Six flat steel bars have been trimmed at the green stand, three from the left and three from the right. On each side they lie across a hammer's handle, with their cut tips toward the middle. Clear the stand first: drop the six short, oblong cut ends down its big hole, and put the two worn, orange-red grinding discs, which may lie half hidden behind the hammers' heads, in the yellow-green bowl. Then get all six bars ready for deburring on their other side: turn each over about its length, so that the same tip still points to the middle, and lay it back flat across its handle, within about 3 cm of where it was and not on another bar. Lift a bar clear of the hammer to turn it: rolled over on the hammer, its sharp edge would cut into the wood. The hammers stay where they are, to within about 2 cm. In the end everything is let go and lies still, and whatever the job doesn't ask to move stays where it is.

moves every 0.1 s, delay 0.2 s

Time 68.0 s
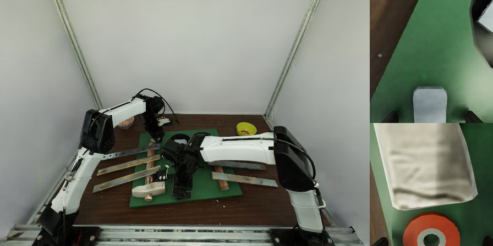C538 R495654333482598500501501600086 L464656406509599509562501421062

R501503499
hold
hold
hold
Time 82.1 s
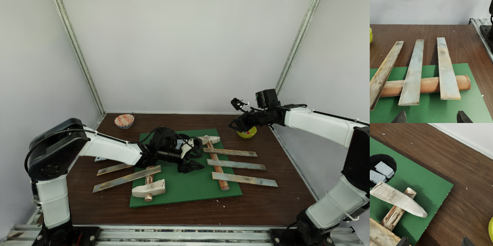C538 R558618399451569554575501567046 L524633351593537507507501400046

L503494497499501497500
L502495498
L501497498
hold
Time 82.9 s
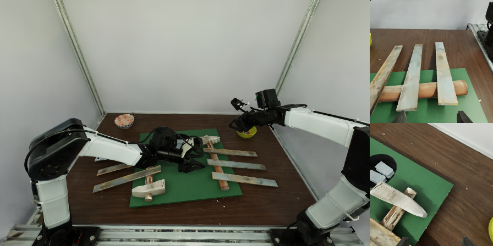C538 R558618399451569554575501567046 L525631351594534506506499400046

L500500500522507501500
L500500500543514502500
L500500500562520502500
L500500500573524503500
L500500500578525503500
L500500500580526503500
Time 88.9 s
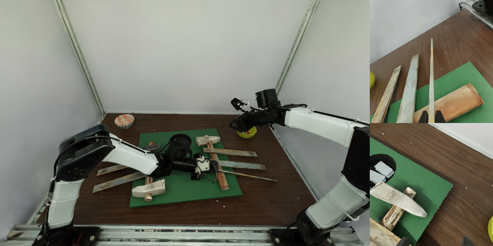C538 R558618399452569554575501566046 L539638346594533506496529404005

L503458495419480487496
L503459495419480487496
L503459494419481487496
L503458494420481487496
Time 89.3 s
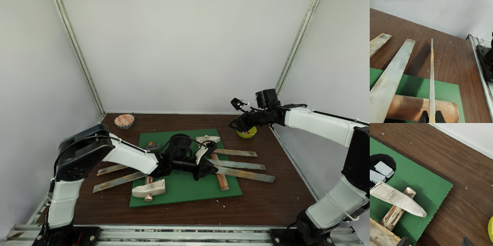C538 R558618399452569554575501566046 L538639346594534507523454414005

L504457494420481487496
L504469493439486487496
L504480493458491487496
L504479493479497487496
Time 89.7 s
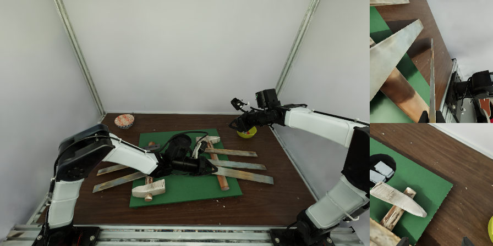C538 R558618399452569554575501566046 L537641345593536505536410477005

L504487493488500487496
L504493492493501488496
L504497492496502488496
L503495492498503490496
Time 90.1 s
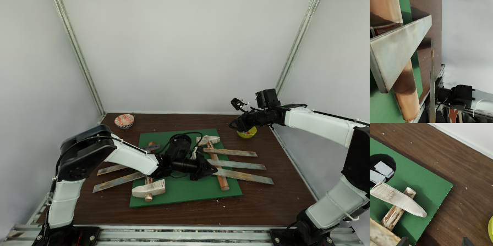C538 R558618399452569554575501566046 L538643345594535505535406500005

L502496492501503491496
L501497492502504492496
L501499492503504493496
L500499492503504494496
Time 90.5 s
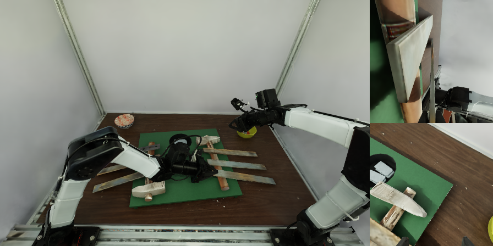C538 R558618399452569554575501566046 L539645345595531505531405505005

L499500491503504495496
L499502491502504495496
L499504491502504496496
L498503491502504496496
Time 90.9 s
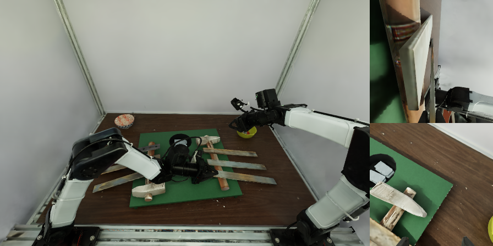C538 R558618399452569554575501566046 L539647345596529504529404505005

L498501491502503497496
L497500491502503497496
L497500491501503497496
L497500491501503498496
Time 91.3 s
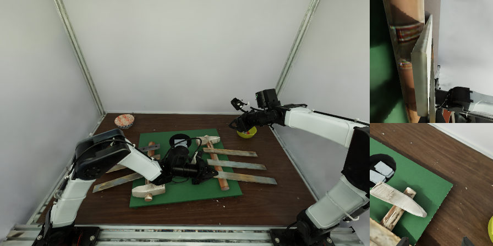C538 R558618399452569554575501566046 L539648345596528504528404504005

L497499491501503498496
L498498492501503498496
L499498493501503498496
L501497494501503499496
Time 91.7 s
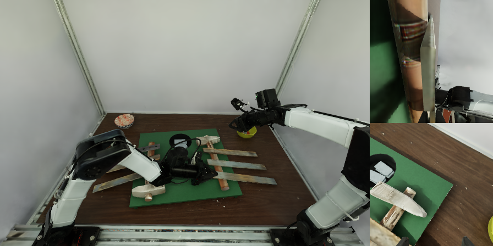C538 R558618399452569554575501566046 L539648344596527505527404504005

L501496494501503499496
L501497494501503499496
L501497495501503499496
L501497495501503499496
L501497496
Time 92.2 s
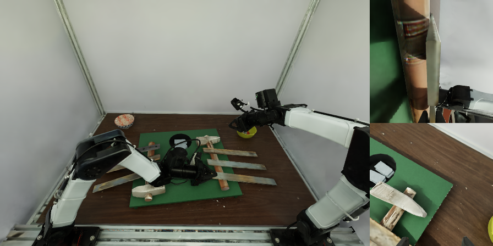C538 R558618399452569554575501566046 L538649344596527504526404504005

L501497498
L501497499
L501497500
L501497500
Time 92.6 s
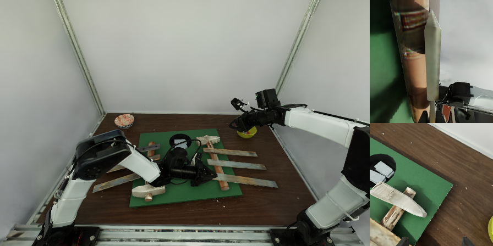C538 R558618399452569554575501566046 L538649343596526502526404503005

L501497501
L501497500
L501497501
L501497500
L501497501
L501497502
L501498502
L501498502
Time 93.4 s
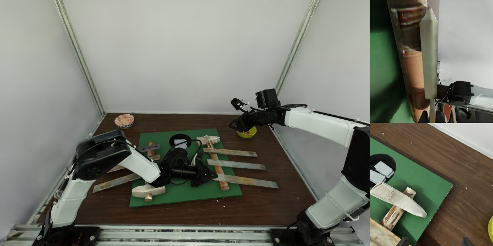C538 R558618399452569554575501566046 L539648342596526501526404502005

L501497502500499499540
L500498502500499499540
L500499503500499500534
L498504506498497503505
L497507507498497504500
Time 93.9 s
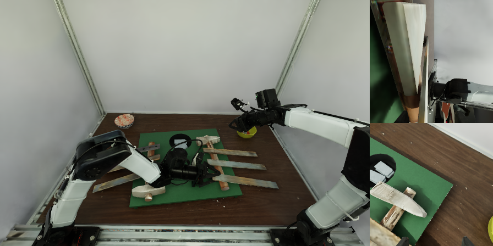C538 R558618399452569554575501566046 L540646341597523500523403500044

L497507507498497504500
L497506507498497503500
L498505506498497503500
L491495504
